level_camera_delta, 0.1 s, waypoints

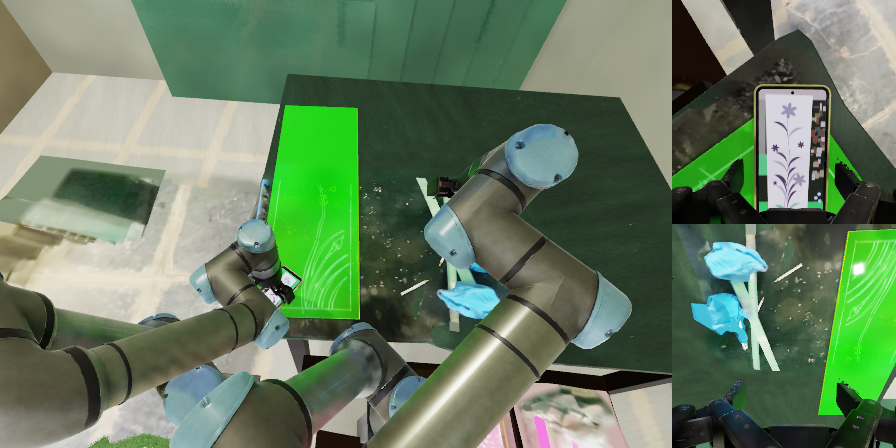R 265 569 442, 5 87 48, -100 2 7, 88. L -151 953 384, 0 100 0, -79 0 61, 87. Camera 989, 2 84 54, 100 -3 0

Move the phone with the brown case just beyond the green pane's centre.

L499503501500500500500
